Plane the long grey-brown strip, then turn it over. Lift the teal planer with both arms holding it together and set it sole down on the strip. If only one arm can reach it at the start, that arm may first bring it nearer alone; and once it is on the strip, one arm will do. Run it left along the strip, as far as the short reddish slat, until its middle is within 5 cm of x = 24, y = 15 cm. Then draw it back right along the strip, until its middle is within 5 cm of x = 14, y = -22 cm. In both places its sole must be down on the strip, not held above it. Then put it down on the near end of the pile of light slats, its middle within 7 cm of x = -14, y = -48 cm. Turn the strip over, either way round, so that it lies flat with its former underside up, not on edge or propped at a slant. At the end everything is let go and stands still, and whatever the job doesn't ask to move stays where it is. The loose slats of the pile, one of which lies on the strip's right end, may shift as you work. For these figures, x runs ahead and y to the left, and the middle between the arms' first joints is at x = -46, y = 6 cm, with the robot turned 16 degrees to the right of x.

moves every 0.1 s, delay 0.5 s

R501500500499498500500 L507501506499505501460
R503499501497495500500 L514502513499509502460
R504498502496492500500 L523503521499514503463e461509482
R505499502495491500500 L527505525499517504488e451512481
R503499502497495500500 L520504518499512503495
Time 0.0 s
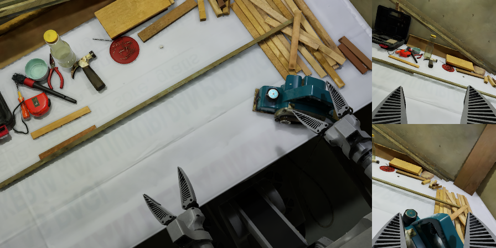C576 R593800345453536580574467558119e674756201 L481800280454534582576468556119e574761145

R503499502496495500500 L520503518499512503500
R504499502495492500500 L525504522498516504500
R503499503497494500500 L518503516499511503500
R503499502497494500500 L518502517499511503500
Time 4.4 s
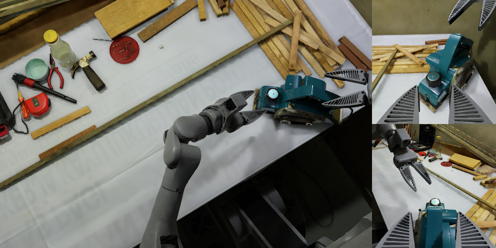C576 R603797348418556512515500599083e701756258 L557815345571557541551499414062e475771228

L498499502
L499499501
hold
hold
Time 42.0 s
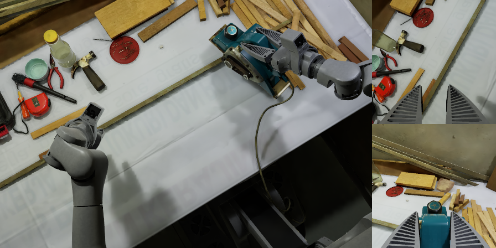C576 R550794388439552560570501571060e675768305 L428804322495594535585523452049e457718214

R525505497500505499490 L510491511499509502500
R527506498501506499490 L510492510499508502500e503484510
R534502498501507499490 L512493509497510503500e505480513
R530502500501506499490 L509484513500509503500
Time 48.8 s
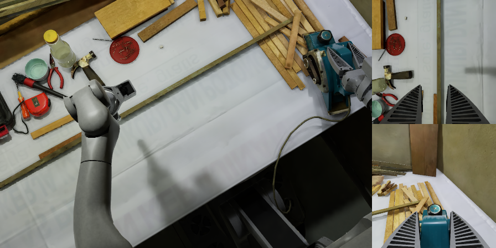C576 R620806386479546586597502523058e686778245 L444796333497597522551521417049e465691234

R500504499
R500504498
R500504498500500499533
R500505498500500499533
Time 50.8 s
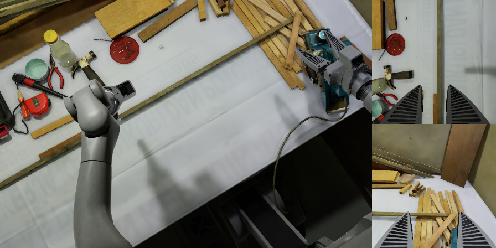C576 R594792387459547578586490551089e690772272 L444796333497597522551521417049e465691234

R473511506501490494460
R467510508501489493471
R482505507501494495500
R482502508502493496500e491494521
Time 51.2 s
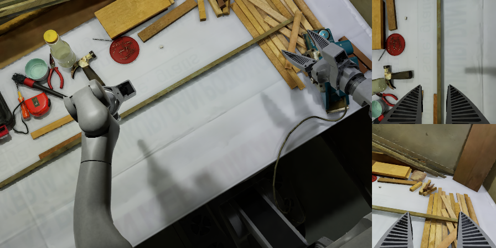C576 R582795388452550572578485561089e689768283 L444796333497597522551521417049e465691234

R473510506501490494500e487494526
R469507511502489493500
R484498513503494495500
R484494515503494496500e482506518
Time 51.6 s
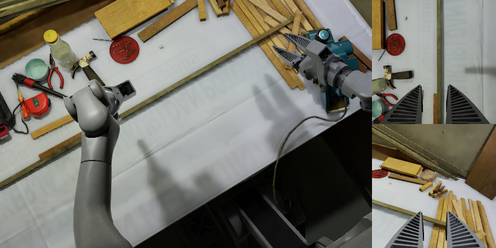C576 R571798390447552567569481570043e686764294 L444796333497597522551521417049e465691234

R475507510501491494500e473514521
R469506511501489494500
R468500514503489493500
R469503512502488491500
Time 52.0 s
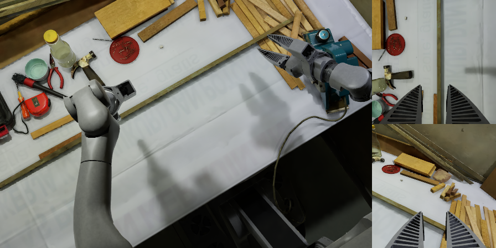C576 R560801391441555560558477578043e681762304 L444796333497597522551521417049e465691234

R477501510501491493500
R483501508501492491500
R484512502501490486500
R486511500500489485500
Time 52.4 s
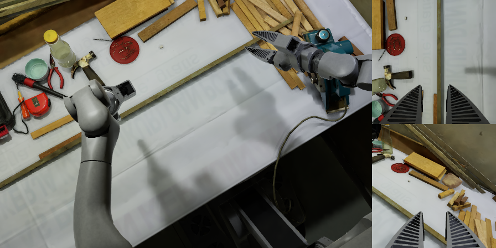C576 R547805393437559550543473586043e672764312 L444796333497597522551521417049e465691234

R489507500500490485500
R493507500501490484500
R493507499501490484500
R493506499501491484500
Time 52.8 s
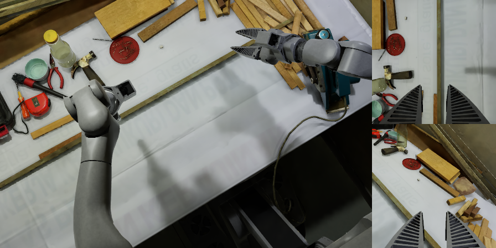C576 R537809393438568540524468592043e659763322 L444796333497597522551521417049e465691234

R492507499500491484500
R492507499500491485500
R491505500501491485500
R489506498501490485500
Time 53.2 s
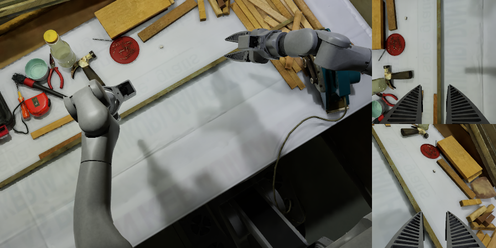C576 R532814389448580529500466594043e646756331 L444796333497597522551521417049e465691234

R488506498501490485500
R493501501501494491500
R494501501501495493500
R498508500501495490500
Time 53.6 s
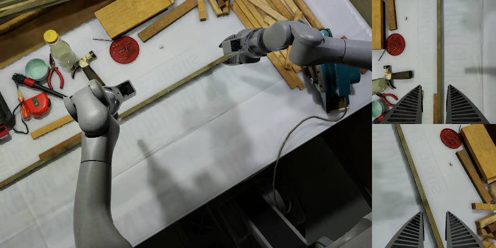C576 R529820386464591521479470593043e633748337 L444796333497597522551521417049e465691234

R497508499501495490500
R497503501501497494500
R499504502501498495500
R502506502501498494500
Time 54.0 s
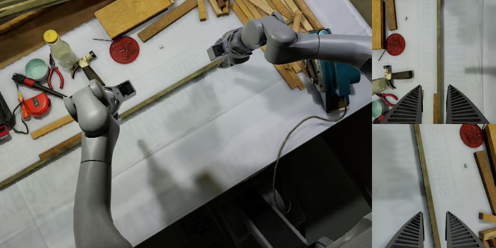C576 R525822384475595517464475590043e620741339 L444796333497597522551521417049e465691234

R501506501501497494500e484490498
R500505502501497494500e484489498
R498502503501498495500
R500503501501498495500
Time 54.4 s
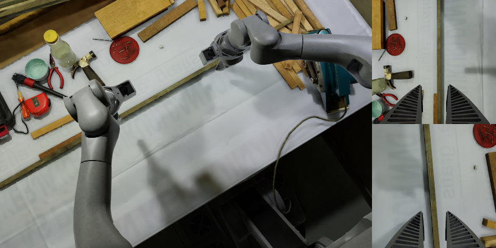C576 R522824383483597515456479587043e612738338 L444796333497597522551521417049e465691234

R503503501501499497500
R504502504
R506502506
R506502506
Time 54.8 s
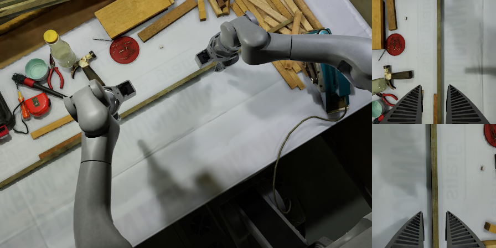C576 R521825382489598515450482585043e606736338 L444796333497597522551521417049e465691234

R506502506
R506502506
R506502505
R505502503
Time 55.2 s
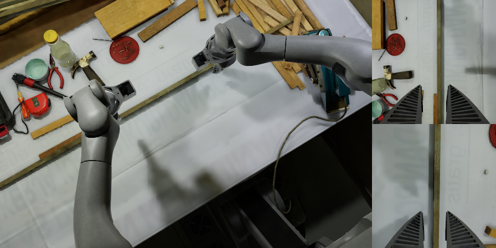C576 R520826381490599514448483584043e604735337 L444796333497597522551521417049e465691234

R503501502
R502501502
R502501502
R502501501
R502501501
R502501501
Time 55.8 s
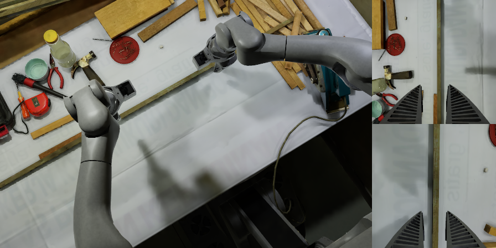C576 R521826382491598515448483584043e604735337 L444796333497597522551521417049e465691234

R502501501
R502501501
R502501501
R502501501
R501501501
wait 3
R500508503500501499491
R499516505500501499491
R497523502
R497523501
R498521500499500500500
R498513499
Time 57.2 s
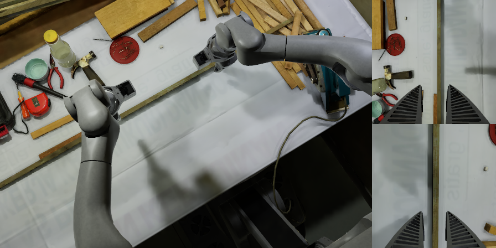C576 R522826383492598516450482585038e603736336 L444796333497597522551521417049e465691234

R497511498
R497510499e496500498
R497510498e496499499
R495506498
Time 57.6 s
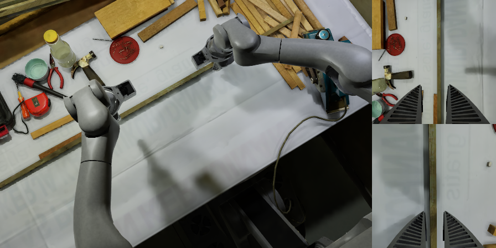C576 R521834385493598516450483585033e601739335 L444796333497597523551521417049e465691234

R495503499
R497505497
R497508496
R497509496
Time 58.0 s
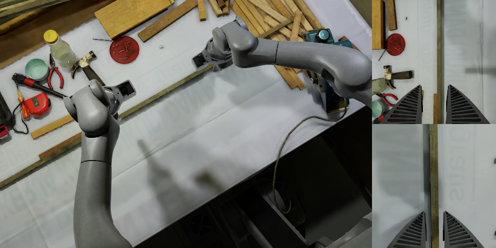C576 R522839386493599516450483585033e599741334 L444796333497597523551521417049e465691234

R498507496
R498504496499499500466
R498503496500499500466
R498503496499499500485
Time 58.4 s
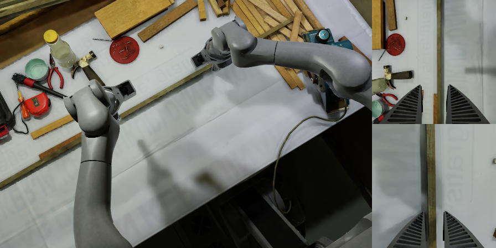C576 R521840387493598516451482585033e598742333 L444796333497597523551521417049e465691234

R499502496499500500485
R500502496499500500485
R500502496
R500502496
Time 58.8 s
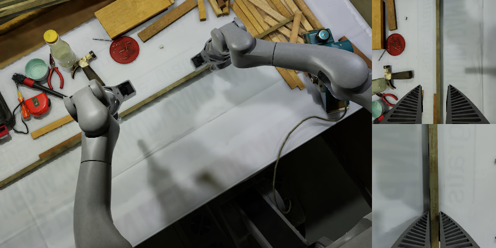C576 R520841387493598516450482585016e598742333 L444796333497597523551521417049e465691234

R500502497
R501502497
R501502497
R500502497
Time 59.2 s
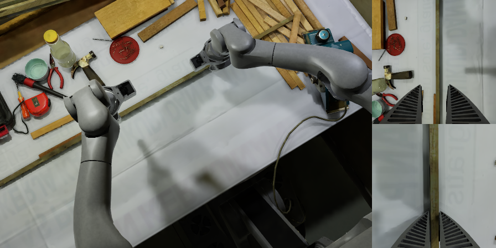C576 R520841387492598516450482585016e597742332 L444796333497597523551521417049e465691234

R500502497
R500502497
R500502497
R500502497
R500502497
R500502497
R500501497
R497501496
R495500495
R490500493
R486499492
R485499491
R484498492
R489494495503499502490
R493491497507499504490
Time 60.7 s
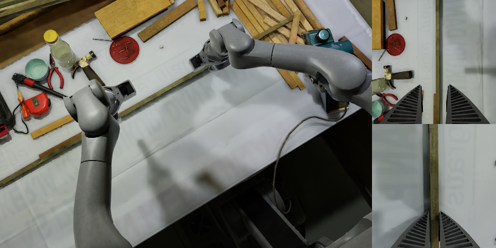C576 R519841386493598516450482585016e596743331 L444796333497597523551521417049e465691234

R498486501512500506490
R500481504515500508490
R502480503516500509490
R502481504517500509490
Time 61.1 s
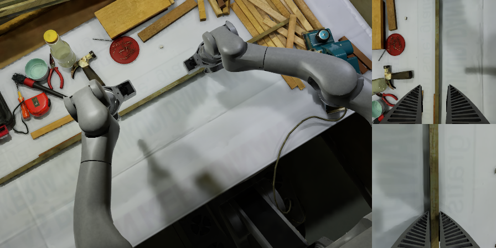C576 R514841383492598517450481584016e594743330 L444796333497597523551521417049e465691234

R503484503517500509490
R503486502517500509490
R503487501517500509490
R503487500517499508490
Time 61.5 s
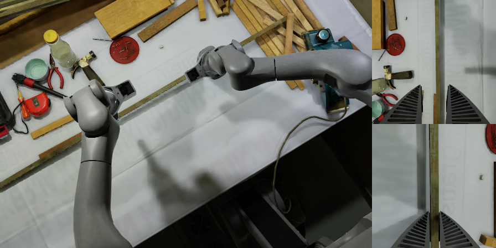C576 R512835383482592536452460578016e604744334 L444796333497597523551521417049e465691234

R503487499517500508490
R499476505521499510490e500487505
R497469506524499512490
R498470503525498513490
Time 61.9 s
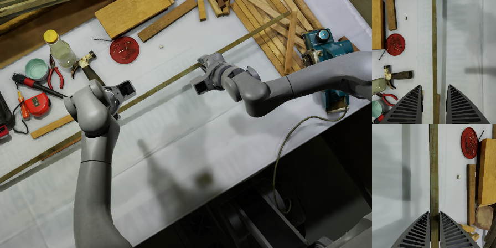C576 R512828385470576557458435564016e612749335 L444796333497597523551521417049e465691234

R499472501525498513490
R502480497523498512490
R503485497520498510490
R503492496517499508490
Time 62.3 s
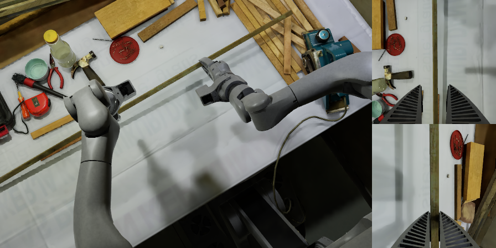C576 R513825385463562570465422551015e614751335 L444796333497597523551521417049e465691234

R503490498516500508490
R505492497516501508490
R505492497516501508490
R504494496516500507490
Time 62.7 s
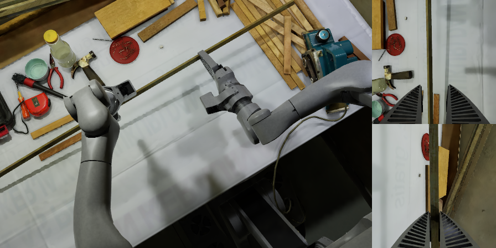C576 R512815385453530583479405522015e618761330 L444796333497597523551521417049e465691234

R501494496514499507490
R501495497511499507490
R501498498506499504490
R500502498
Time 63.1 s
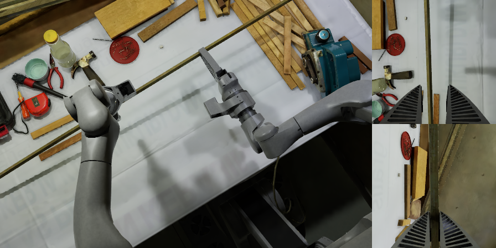C576 R512808386449502586491400497015e624776321 L444796333497597523551521417049e465691234

R499497498
R499496499
R499496499
R499496499
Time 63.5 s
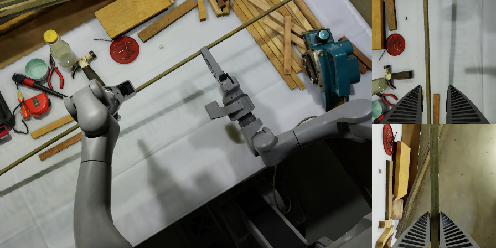C576 R513806385449484584499402481015e626784312 L444796333497597523551521417049e465691234

R499496499
R499496499
R498496500
R499497500
R499498500
R499498500
R499498500
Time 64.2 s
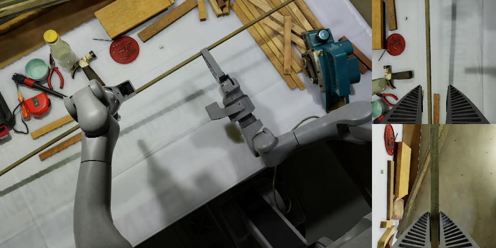C576 R513806385449484584499402481015e626785311 L444796333497597523551521417049e465691234

R499498500
R499498500
R499498500
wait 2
L498509505
L496519509499500499500
L497529512498500498500
L498531513
L499528510498500499500
L500523507
L501519506
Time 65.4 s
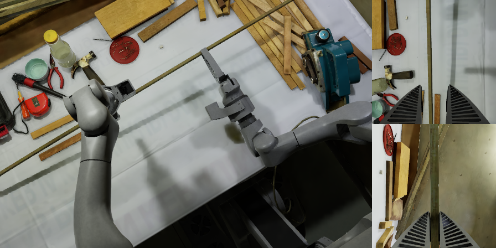C576 R513806385448483584500402480015e626785311 L442799335497597522551521417049e466693237

L502516504
L502513503e505503511
L502509503e506501510
L500504504500501500500
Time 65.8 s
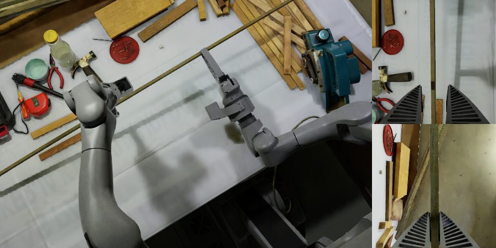C576 R512806385448483584500402480015e626785311 L441809339499598521552518417049e468698244

L501504504
L501507501
L502508501
L501508502
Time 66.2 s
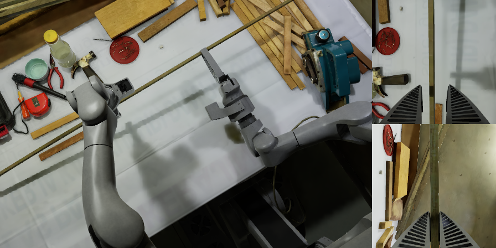C576 R512806385448483584500402480015e626785311 L441815340499598520552517416049e469700248

L501506501
L502503501500500499460
L502502501500500499460
L502501500500500500470
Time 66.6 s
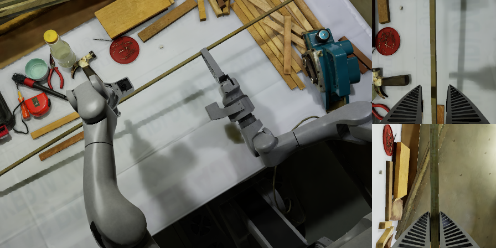C576 R512806385448483584500402480015e626785311 L441817341499598520552518416049e469701249

L502501500499500500490
L502501500499500500490
L502501500500500500491
L502502499
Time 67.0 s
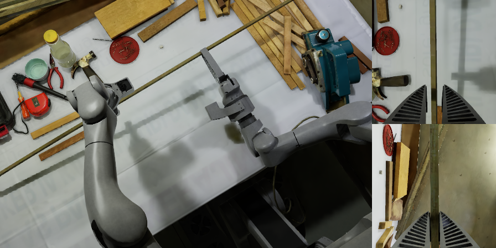C576 R512806385448483584500402480015e626785311 L440818342499598520552518416011e470702250

L502501499
L502501500
L502501500
hold
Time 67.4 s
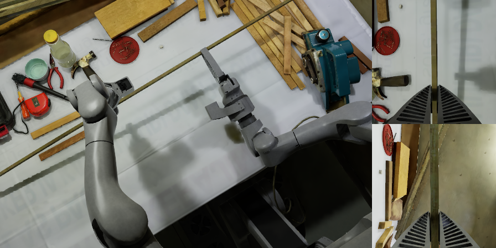C576 R513806385449483584500402480015e626785311 L440818342499598520552518416010e470702250

hold
hold
hold
R500500500500500500531
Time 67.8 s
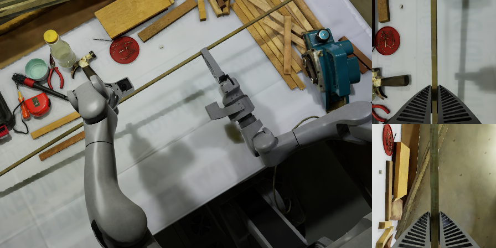C576 R513806385449483584500402480015e626785311 L440818342499598520552518417010e470702250

R500500500500500500531
R500500499500500500525
R500500500500500500505
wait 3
R508500489
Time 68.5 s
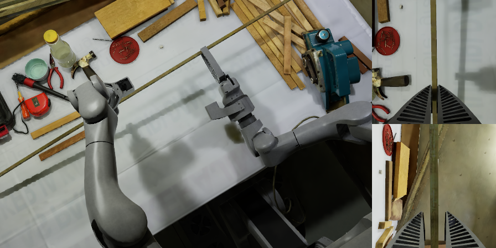C576 R512805385448483584500402480043e626785311 L441818342499598520552518416009e470702250

R514499478
R521503472 L500502500503500502492
R524503470 L499503500506500504492
R518504480 L498501499505499503492
R516508485498502497500e526524454 L496501499509499506492
R516506483498502497500e525524449 L495503501514498509492
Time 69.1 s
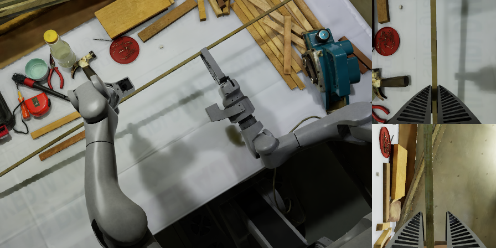C576 R514804380448482583502402480043e629787309 L441818342499598520552518416009e469702249

R516512483497502497500e521519457 L496504498515498510492
R513515487497502497500e515512470 L496504498514498510492
R507517493497501498500 L496506497514498510492
R502507499 L496508497515498511492
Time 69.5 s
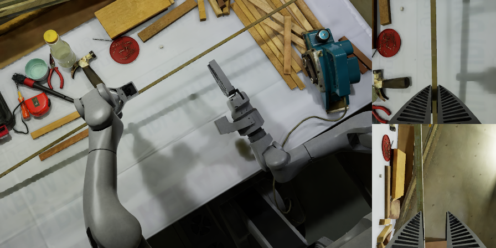C576 R519801372447479583504403478043e636791301 L442820343494595529551528419009e466702242

R501503500 L497512496514498511492
R500502500 L498514496514499510492
R500502500e504504488 L498516496514499510492
R501502500e504505485 L499519495513499511492
